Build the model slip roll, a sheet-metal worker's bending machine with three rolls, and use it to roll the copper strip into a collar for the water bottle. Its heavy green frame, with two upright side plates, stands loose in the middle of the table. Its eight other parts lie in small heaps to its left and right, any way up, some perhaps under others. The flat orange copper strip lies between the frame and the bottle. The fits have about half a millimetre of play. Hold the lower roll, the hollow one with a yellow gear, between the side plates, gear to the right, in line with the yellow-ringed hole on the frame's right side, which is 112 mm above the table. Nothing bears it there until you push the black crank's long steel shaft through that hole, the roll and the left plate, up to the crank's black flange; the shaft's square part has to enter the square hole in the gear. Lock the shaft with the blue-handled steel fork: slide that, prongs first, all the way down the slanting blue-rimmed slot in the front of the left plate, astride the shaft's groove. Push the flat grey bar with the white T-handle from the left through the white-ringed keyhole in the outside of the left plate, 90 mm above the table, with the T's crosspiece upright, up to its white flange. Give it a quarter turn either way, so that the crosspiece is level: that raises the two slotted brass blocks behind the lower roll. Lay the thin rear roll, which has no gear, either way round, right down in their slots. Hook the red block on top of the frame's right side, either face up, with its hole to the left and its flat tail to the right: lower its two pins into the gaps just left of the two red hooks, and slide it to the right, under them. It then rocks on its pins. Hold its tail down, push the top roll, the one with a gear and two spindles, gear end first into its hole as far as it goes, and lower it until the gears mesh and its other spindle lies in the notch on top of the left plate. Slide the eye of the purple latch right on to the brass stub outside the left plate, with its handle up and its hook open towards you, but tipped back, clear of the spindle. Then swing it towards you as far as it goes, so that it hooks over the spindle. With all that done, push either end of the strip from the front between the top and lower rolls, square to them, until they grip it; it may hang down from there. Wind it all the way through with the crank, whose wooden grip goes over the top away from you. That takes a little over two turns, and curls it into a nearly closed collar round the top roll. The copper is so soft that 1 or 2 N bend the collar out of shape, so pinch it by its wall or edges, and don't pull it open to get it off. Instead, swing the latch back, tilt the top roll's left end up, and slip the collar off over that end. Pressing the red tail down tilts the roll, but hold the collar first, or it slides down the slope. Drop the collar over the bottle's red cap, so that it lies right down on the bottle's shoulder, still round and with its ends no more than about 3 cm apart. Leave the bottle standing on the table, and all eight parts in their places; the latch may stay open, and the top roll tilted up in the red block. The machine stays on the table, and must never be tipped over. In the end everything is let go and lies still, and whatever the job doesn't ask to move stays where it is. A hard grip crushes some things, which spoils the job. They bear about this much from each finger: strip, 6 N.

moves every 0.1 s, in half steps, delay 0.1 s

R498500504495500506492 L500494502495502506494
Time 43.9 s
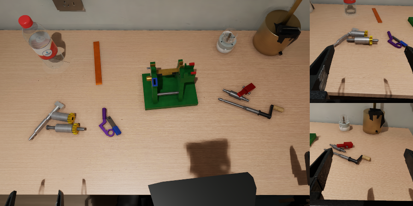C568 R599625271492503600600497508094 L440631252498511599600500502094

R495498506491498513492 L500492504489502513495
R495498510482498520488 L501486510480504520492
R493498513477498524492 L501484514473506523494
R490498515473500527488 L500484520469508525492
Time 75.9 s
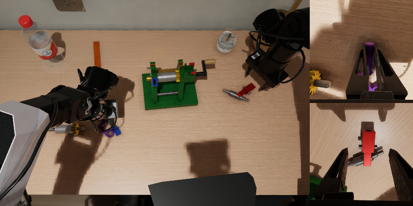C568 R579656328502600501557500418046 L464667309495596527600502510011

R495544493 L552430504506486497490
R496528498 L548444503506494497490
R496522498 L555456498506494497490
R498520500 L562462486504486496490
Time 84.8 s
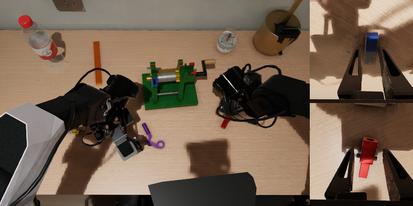C568 R561661307508596527593503465038 L474666295496599509414501448023

R513494511508464503510 L498512498
R513494509508464503507 L498510498
R513496509508464503511 L498510498498500502477
R513496511506464503508 L498510498498500502477
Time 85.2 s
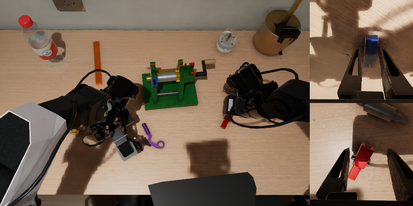C568 R563660309498594533600505492050 L474667295496600509414501448019

R515496512506464503510 L500506498498500500486
R515496512508464503507 L500506498498500500486
R515496512508466503500 L498506498498500500486
R513496511506466503500 L498506498
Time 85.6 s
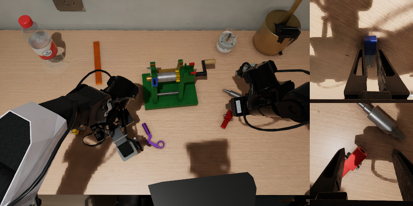C568 R565659311487593536598506520062 L474667295496600509414501448014

R513496511506464501500 L500506498
R515496512508464501500 L500506498
R515496512508464503500 L500506500
R515496512506466503500 L500506498
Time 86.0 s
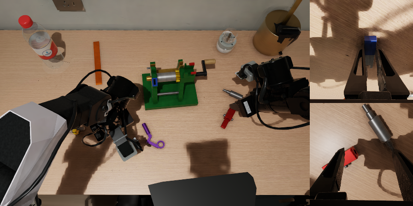C568 R567658314475590535586505550062 L474667295496600509414501448014

R515496514506466503500 L498506498
R513496513506464503500 L500506498
R515496514506464501500 L500506500
R513498511504468500500 L500506500
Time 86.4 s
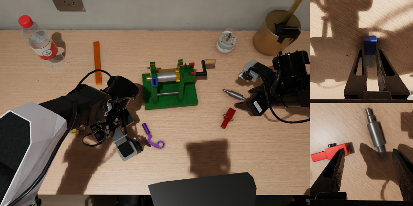C568 R569656316466588532572503570062 L474667295496600509414501448014

R509498509502480502500 L498506498
R509498509502480502500 L500506498
R509498509504472500500 L500506500
R507500509502482500500 L500506500
